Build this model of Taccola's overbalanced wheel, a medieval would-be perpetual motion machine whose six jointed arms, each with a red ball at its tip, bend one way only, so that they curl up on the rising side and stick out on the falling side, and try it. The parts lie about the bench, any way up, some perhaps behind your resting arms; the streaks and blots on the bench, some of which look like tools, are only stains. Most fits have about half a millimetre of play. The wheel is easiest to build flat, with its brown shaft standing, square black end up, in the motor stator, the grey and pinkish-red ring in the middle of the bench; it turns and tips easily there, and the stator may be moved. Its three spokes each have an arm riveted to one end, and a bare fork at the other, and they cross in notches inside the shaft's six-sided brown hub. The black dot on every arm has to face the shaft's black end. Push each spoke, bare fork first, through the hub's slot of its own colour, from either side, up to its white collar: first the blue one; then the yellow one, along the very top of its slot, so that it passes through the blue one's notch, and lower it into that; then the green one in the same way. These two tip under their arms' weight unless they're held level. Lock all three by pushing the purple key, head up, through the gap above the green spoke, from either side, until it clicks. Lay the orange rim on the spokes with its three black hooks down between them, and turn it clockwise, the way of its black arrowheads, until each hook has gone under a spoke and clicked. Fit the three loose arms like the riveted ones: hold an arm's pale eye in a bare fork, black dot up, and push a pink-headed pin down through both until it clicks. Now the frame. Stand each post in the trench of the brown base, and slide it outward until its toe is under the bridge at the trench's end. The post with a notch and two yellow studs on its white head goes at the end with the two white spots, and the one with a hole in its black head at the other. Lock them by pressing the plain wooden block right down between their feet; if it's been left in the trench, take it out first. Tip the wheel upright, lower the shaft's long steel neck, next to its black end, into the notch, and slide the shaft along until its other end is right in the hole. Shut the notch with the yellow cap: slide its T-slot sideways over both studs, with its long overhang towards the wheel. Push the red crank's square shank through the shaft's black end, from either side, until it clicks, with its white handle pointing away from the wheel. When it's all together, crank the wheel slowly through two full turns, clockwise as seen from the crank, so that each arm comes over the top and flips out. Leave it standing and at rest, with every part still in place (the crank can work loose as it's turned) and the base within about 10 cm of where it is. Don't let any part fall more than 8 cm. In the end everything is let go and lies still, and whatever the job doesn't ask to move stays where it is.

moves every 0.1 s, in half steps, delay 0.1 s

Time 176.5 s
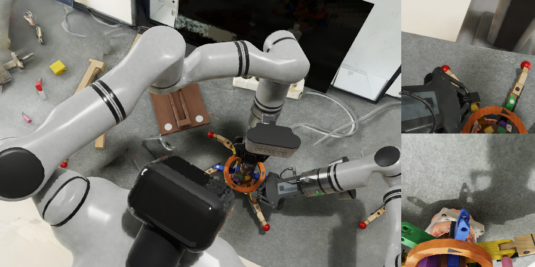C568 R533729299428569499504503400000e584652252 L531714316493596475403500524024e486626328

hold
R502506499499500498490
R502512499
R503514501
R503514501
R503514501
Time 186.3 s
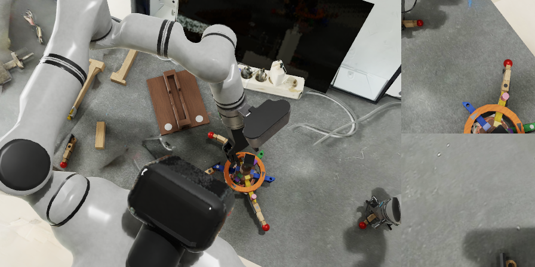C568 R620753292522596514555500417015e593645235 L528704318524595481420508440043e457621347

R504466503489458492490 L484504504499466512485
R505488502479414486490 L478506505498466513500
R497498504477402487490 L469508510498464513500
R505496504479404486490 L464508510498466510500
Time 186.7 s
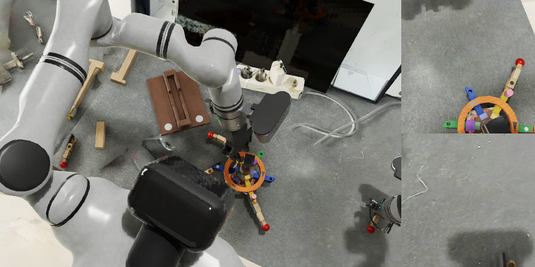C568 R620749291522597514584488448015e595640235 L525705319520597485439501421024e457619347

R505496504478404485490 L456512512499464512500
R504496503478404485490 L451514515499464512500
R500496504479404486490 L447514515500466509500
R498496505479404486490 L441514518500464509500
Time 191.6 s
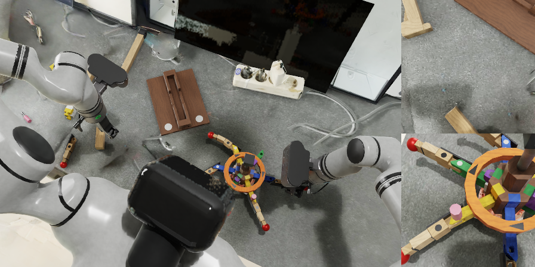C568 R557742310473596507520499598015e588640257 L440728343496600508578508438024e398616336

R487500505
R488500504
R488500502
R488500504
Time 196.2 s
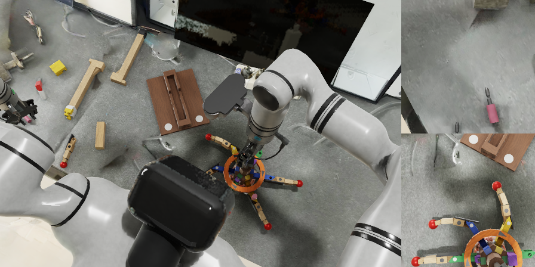C568 R530703317499600501573500568048e569611281 L380741358492599509581501559024e382616317

R500500500500558500500 L487504498502476499500
R501500502500526500500 L493502499500490500500
hold
hold
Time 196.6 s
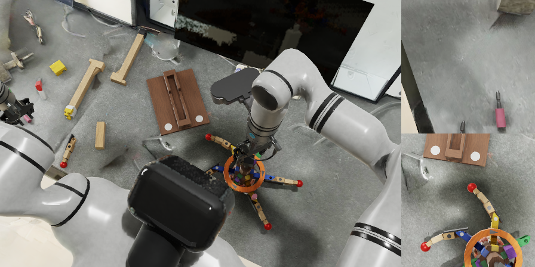C568 R530703317500600500590500543048e568611281 L378741358492599509573500569024e382618316

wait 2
L492516511500498500500
L484530520499494498500
L490532519499494498500
L498528513499494498500
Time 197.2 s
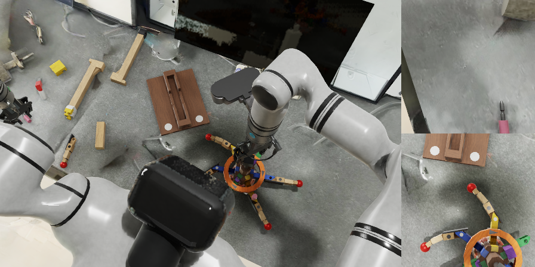C568 R530703317500600501591500542048e568611281 L375744361491599509571500570024e382621317

L499524507
L500520504
L504518503
L504516503
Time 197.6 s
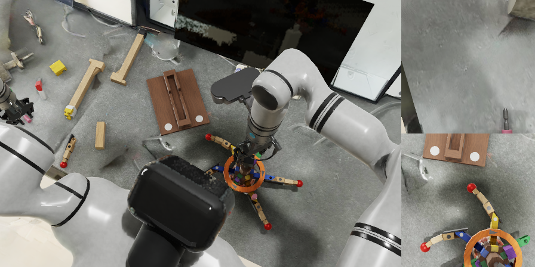C568 R530703317500600501591500542048e568611281 L374749362491599508569501572024e384628318

L502514504
L499512503
L501510502
L501510502
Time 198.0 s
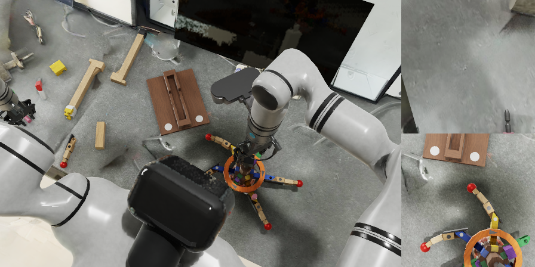C568 R530703317500600501591500542048e568611281 L374752362491599508569501572024e384630319

L502506504502500499476
L502502504502500499476
L501500502500500500488
L501500502500500500490
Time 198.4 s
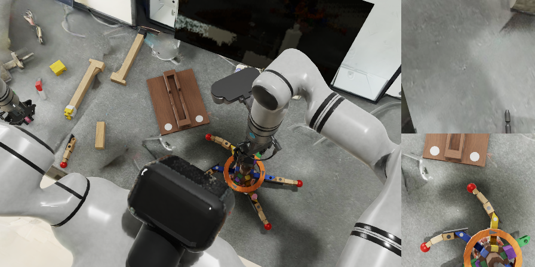C568 R530703317500600501591500542048e568611281 L374753363491599508569500572011e384631319

L501500502500500500490
L500500500500500500490
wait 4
R500500500500542500500
R500500500500582500500
R500498500500590500500
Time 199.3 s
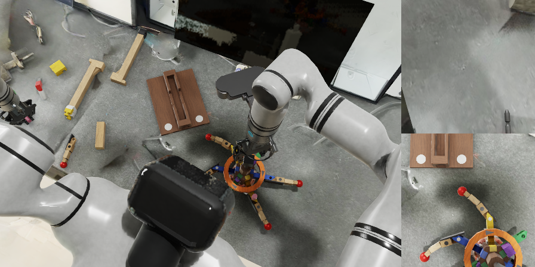C568 R530703317500600501598500520048e568611281 L374753363491599508569500572011e385631319

R497498499500590500500
R498500501500590500500
R498500501500590500500
R500500500500590500500
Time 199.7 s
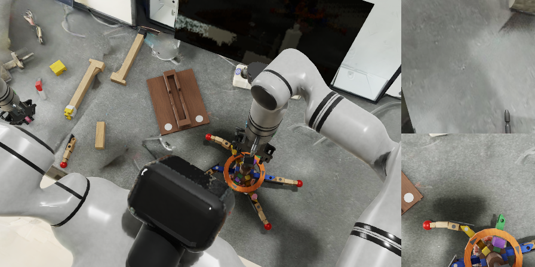C568 R530703317500600500587500451048e568610281 L374753363492599508569500572011e385631319

R500498500501590502500
R500500500500592500500
R499500498500590500500
R497500499500590500500
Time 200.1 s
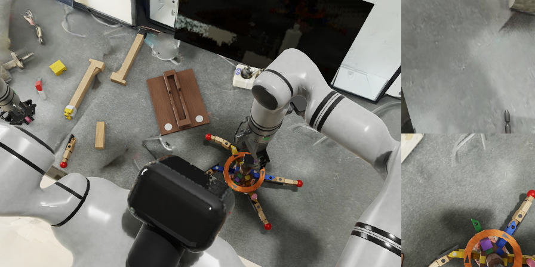C568 R530703317500600500533500406048e568609281 L374753363492599508569500572011e385631319

R499500498500590500500
R500520500500556500500
R500540500500522500500
R499544498498508501500 L500476500501500497490
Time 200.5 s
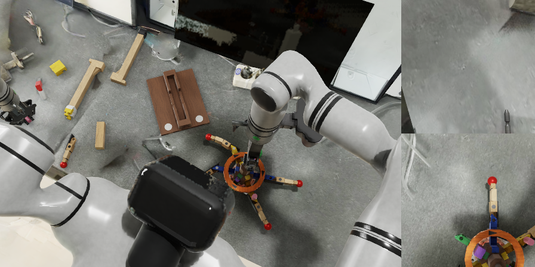C568 R530705317500600501482501402048e567609281 L374753363492599508569500572011e384631319

R497536499 L502452499500498496490
R498532501 L519446497501488486490
R499530498 L542454493502480474490
R499518498500498500460 L554468487499480473490
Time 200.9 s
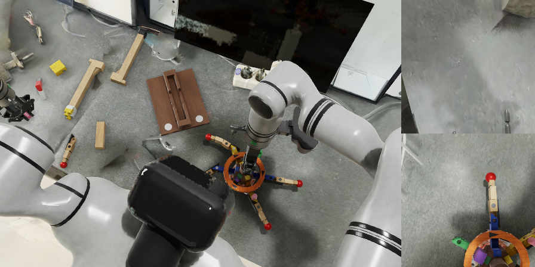C568 R530712317500600500480500402048e567613282 L379745363500600509565493575011e382625316

R499508498500498500460 L560474484498484479490
R499502498500500500465 L567476485499488480490
R499502498500500500477 L537482494501494488490
R499502498500498500477 L537486494499494489490
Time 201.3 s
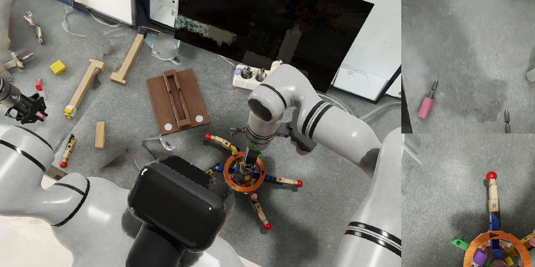C568 R530714317500600500480500402024e567614282 L391740360515599508556485582011e380622312

R499502498500498500477 L556482490499492485490
L570480487500490482490
L541486492499494489490
L542486493499496489490e496502488
